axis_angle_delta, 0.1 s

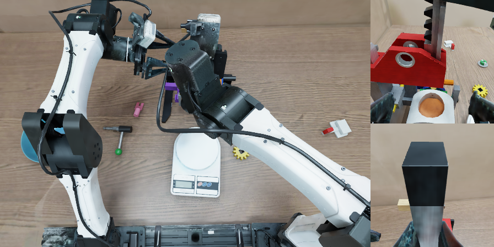R 430 -16 353, 96 -9 -26, -10 -100 0, 14. L 441 58 280, -2 -97 -24, -100 1 2, 62. Camera 65 26 792, 35 0 -94, -3 -100 -1

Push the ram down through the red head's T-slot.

right position: 0.0 0.0 0.0; gripper: 0.0
left position: 0.0 0.0 0.0; rotation: -0.91 -0.41 0.01 0.1; gripper: 6.3
